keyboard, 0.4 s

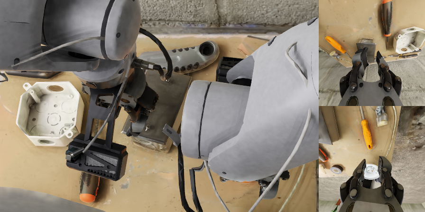R -16 898 328, 1 99 16, 98 2 -18, 35. L -174 889 420, 0 100 1, -95 -1 31, 22. Camera 979, -13 89 43, 99 14 0

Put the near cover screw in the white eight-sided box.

R> d2 r12 s9 k5 e5 j1 L> d16 f5 s2 x1
